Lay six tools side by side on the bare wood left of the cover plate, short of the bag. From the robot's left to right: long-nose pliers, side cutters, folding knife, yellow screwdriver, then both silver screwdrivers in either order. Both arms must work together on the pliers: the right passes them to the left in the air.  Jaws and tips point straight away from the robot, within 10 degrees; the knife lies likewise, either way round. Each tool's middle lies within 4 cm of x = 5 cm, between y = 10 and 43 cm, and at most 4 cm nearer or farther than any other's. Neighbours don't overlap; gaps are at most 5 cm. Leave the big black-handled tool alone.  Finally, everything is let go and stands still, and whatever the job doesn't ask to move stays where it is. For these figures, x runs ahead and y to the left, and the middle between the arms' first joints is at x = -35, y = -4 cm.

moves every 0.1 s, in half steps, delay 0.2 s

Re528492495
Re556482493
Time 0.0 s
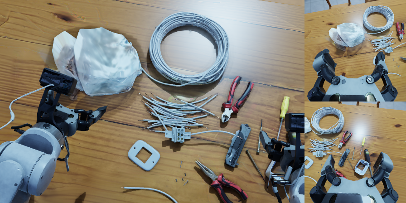C570 R580710309506559581600497495120e574705186 L456706328526558577595500467120e397691217

Re568476493
Re568472495
Re566468497
Re565466500
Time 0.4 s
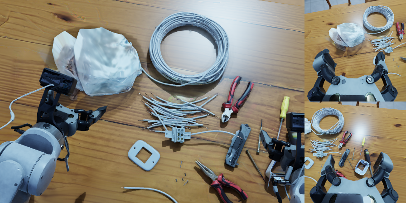C570 R580710309506558581600498494120e582702185 L456706328526558577595500467120e397691217

Re573458502
Re578450503
R504504497e580444507
R504504497e579438509
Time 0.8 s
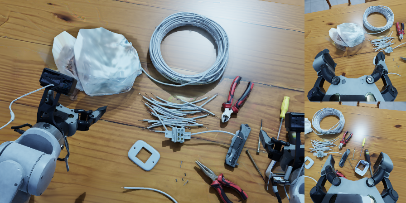C570 R579710309505558581600498495120e594696185 L456706328526558577595500467120e397691217

R505504495e577434512
R507506495e573430514
R507506495e570426517
R509504494e566422522
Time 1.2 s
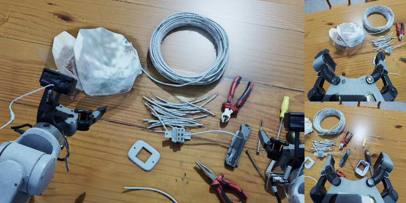C570 R579710309504558581600498496120e606687187 L456706328526558577595500467120e397691217

R512504496e562420522
R513504496e557418525
R515506493e553414526
R519506493e549412528
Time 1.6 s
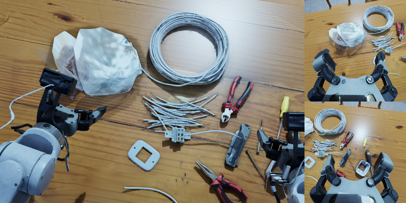C570 R578710310504558581600498497120e615676190 L456706328526558577595500467120e397691217

R521506492498506498500e543410529
R523504494498506498500e537410530
R525506494497506496500e534406533
R527506493498506498500e530396538
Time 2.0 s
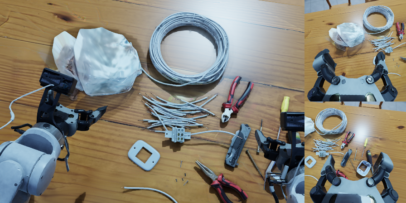C570 R576710310503558581600499498120e622665195 L456706328526558577595500467120e397691217

R525506492498506498500e530384546
R533506491498508498500e529366552
R541508489498512498500e526348559
R549510488497514496500e523330567
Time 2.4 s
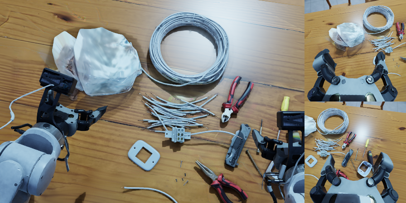C570 R574709310501558582600499500120e624660199 L456706328526558577595500467120e397691217

R557510487497514496500e519312576
R564510485497516496500e512296583
R570512484497518496500e503278593
R576512483497520494500e494262602
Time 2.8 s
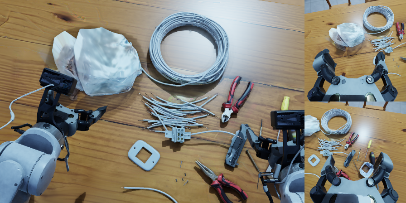C570 R571709311498557582600499503120e625656203 L456706328526558577595500467120e397691217

R582512482497522494500e482246612
R586512482497522494500e479250609
R590512481497524494500e478258603
R592512481497524494500e478266599
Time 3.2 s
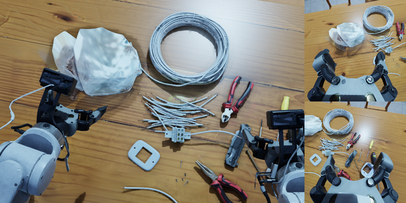C570 R568709311496557582600500505120e625652206 L456706328526558577595500467120e397691217

R598512482497526494500e476274591
R602510481497526492500e475282585
R609510482497528492500e476290579
R614510481496530490500e477300571
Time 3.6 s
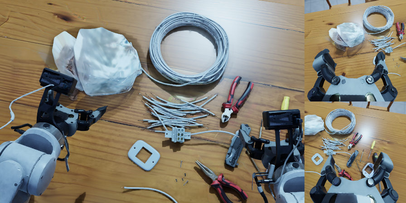C570 R566709311493557582600501507120e625648209 L456706328526558577595500467120e397691217

R621508482496530490500e476308563
R629508483496532488500e478318554
R639506483498534488500e479328544
R647504484498536486500e481340533
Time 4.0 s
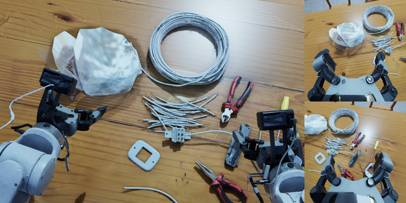C570 R562710311490558581599503510120e625643214 L456706328526558577595500467120e397691217

R656502485497538484500e484350523
R662500488499538484500e486364512
R664498487499540484500e488378504
R662498490499540484500e491392495
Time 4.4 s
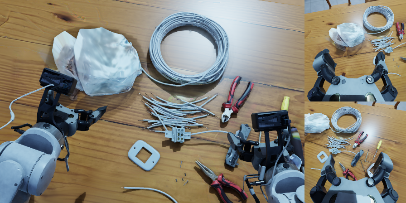C570 R559711310488558580599504512120e624637218 L456706328526558577595500467120e397691217

R657496491500538486500e494408489
R648494490502538488500
R636494492502536489500
R604502489499530496500e496450488
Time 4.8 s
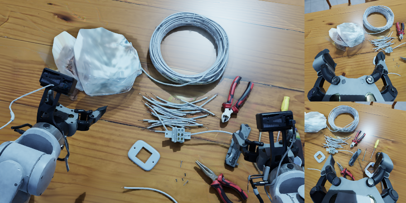C570 R565711310492559581600501509120e622629221 L456706328526558577595500467120e397691217

R585506486498526498500e493452497
R591500489501526494500
R592500491501526494500
R589502489499526496500
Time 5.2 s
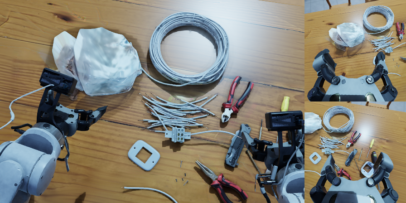C570 R568710310495559581600500506120e622624222 L456706328526558577595500467120e397691217

R591500489499528496500
R591500489501528496500
R565506489500518498500
R544512487496512499500
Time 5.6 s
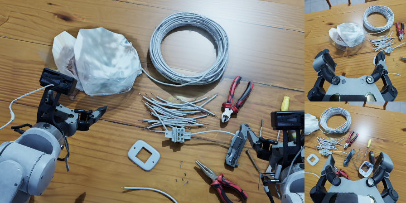C570 R573709310500558582600498502120e622623221 L456706328526558577595500467120e397691217

R517516483491500497460
R494520479489490496460
R473528472485480494466
R462534466481474493485
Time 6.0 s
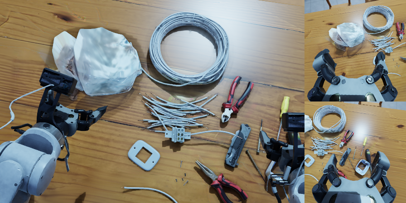C570 R577711308502560580600497499098e622621219 L456706328526558577595500467120e397691217

R462536464479472493494
R462534466479472493500
R464534467478472491500
R466534467480472491500
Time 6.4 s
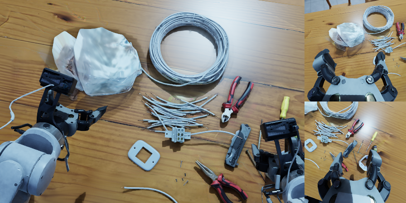C570 R568717302489571570598495520073e618616224 L456706328526558577595500467120e397691217

R466534467481474493500
R466536467479474493500
R464536467479472493500
R463534470481472493500
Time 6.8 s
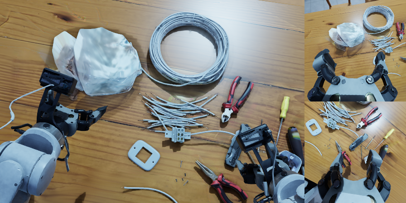C570 R559724295479581555591495541073e613612231 L456706328526558577595500467120e397691217

R462536468481472493500
R465534469481474493500
R483524483487486494500
R497526494495496497500
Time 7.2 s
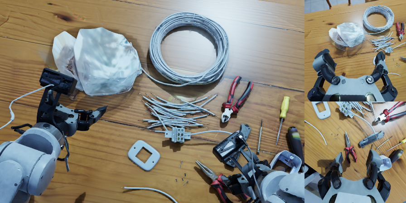C570 R549731288473589537579499561073e606611239 L456706328526558577595500467120e397691217

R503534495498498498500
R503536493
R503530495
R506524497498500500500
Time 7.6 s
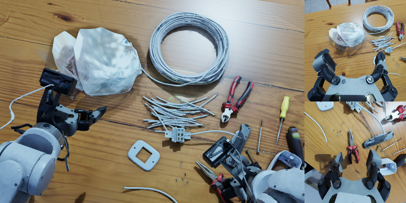C570 R547736286473591532576500565073e602613244 L456706328526558577595500467120e397691217

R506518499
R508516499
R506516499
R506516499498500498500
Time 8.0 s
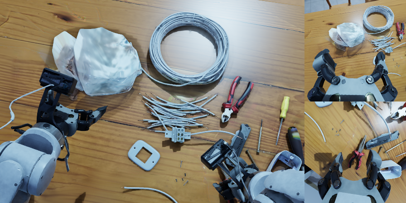C570 R546741286472591531575501566073e601616246 L456706328526558577595500467120e397691217

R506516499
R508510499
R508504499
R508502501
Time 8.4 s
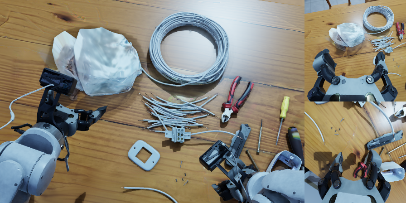C570 R546743286472591530574501567073e600618248 L456706328526558577595500467120e397691217

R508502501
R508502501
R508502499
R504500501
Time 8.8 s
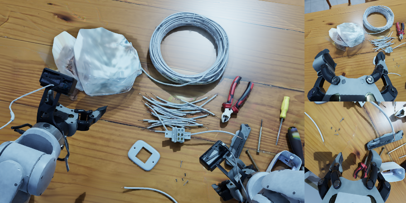C570 R546743286472591530574501567073e600618248 L456706328526558577595500467120e397691217

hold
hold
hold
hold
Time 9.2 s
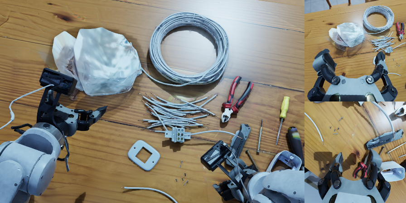C570 R547744286472591530575501566073e601618247 L456706328526558577595500467120e397691217

R527498492502510500500
R548498484502518500500
R538500484500514500500
R531496489500510500500
R533496491500512500500
R533498489500512500500
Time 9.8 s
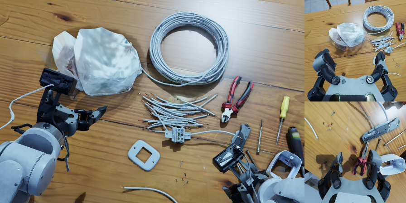C570 R554743284475591533580500560073e605617244 L456706328526558577595500467120e397691217

R525498490502510502500
R521498492502508500500
R517498493500506500500
R513498494500504500500
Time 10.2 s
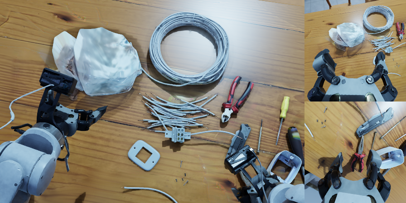C570 R560743282478591536585500553073e608617240 L456706328526558577595500467120e397691217

R513498494500506500500
R511498494
R513500494500504500500
R508500497
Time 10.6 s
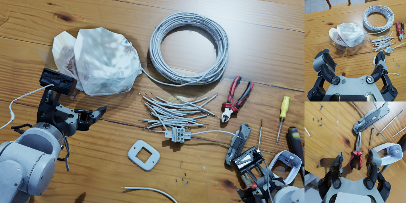C570 R563742281479591537587499550073e610616238 L456706328526558577595500467120e397691217

hold
hold
hold
hold
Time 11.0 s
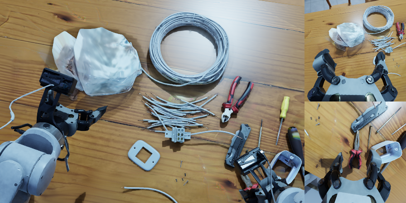C570 R564742281480591537587499549073e611617237 L456706328526558577595500467120e397691217

R502506502507508505494
R505514505513514508494
R504532497507508507500
R501540494503502504500
R502538500
R500532498
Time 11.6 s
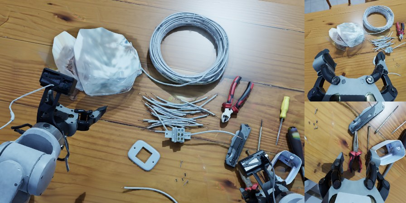C570 R565746282479587544590500544068e613621236 L456706328526558577595500467120e397691217

R500524500
R500518500502502500500
R498516500
R498516500
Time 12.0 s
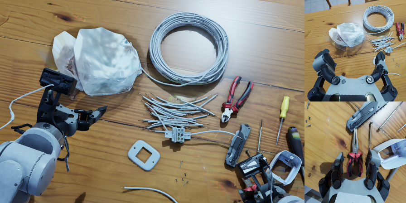C570 R565752281479587545590500543068e612626238 L456706328526558577595500467120e397691217

R500516502
R500516502
R498512500
R498506500
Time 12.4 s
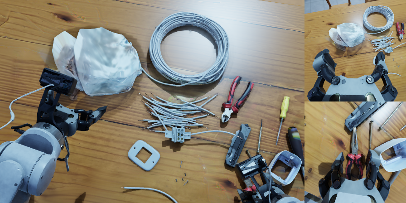C570 R566755282479587546591499542068e612629238 L456706328526558577595500467120e397691217

hold
hold
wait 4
R500500500500500500460
R500500500500500500460
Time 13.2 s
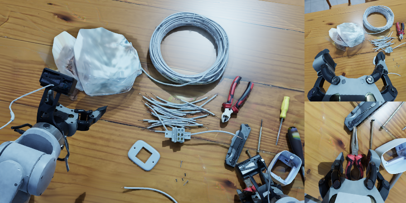C570 R565756282479587545591499542068e612630239 L456706328526558577595500467120e397691217

R500500500500500500460
R500500500500500500460
R500500500500500500460
R500500500500500500460
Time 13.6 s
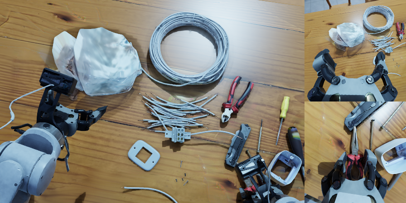C570 R565756282479587545591499542050e612630239 L456706328526558577595500467120e397691217

R500472500 L505494495501502492500
R500444498 L510488488499506482500
R491428506501500506490 L512486484500506478500
R484426511502500510490 L510484486500506478500
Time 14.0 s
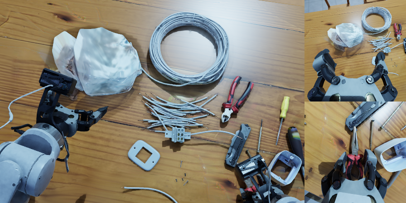C570 R565753281479587545590500543050e612627238 L458705327530557577594496466120e397691215

R482426515504500510490 L512486484498508478500
R491454510503500506490 L501490494500502488500
R478462514502498512490 L503492491500502488500
R460458517501498520490 L512486486501506480500
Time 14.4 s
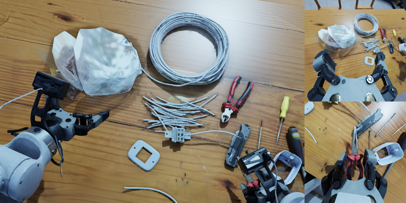C570 R562739283474585546590505543050e615618232 L460702324542552574590482461120e398691210

R454448526504498524490 L510484484500506478500
R452448526504498526490 L508486485500506478500
R452448528504498526490 L510484486500508478500
R454448530504498524490 L510488486498506478500
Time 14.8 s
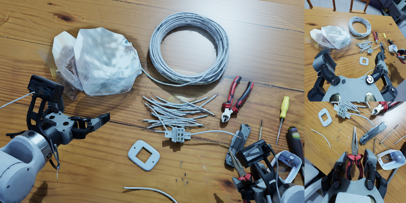C570 R554731286461580545588517545049e616616229 L463699321553545572585469457120e399692206

R454448530504498524490 L508488487498506478500
R454448528502498524490 L510488484500506478500
R456452528502498524490 L508488487500504478500
R454452526504496524490 L510488486498506478500
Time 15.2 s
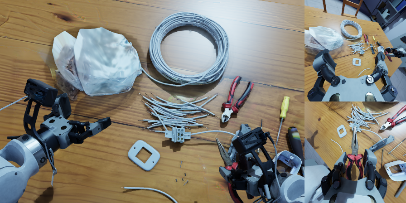C570 R543720291446571546582532547049e617617227 L466696318564535569576456452120e401692202

R452452526504498526490 L508488487498506478500
R454452526502498524490 L508488487498506478500
R453452524502496524490 L510488486498506478500
R452450526504496524490 L510486486500506478500
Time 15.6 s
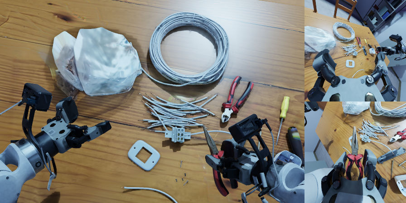C570 R535712295435560545575544549049e617618228 L469693315571525566566445449120e402693199

R454452526504498524490 L510488486500506478500
R451452524502498524490 L508490487498506478500
R451452524502496526490 L510488486498508476500
R451452524502496526490 L510488486498506478500
